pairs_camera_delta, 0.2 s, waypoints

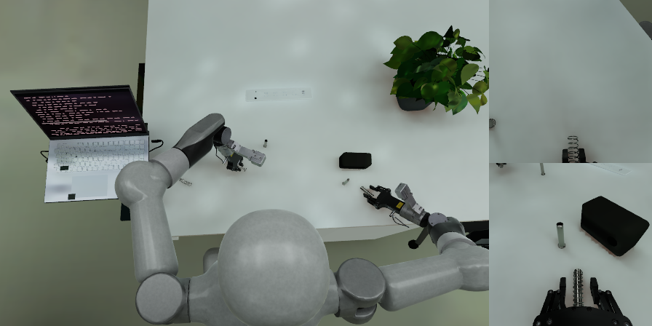R 496 116 1284, -65 -40 65, 67 -70 24, 36. L -21 13 1301, 29 45 84, -45 84 -30, 16. Camera 1277, 1 -32 -95

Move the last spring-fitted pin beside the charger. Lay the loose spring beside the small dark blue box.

R: position x=+1 y=+2 z=+0 rotation rx=-0.1 ry=+0.1 rz=-0.2 grip=+1 | L: position x=+0 y=+0 z=+0 grip=-16
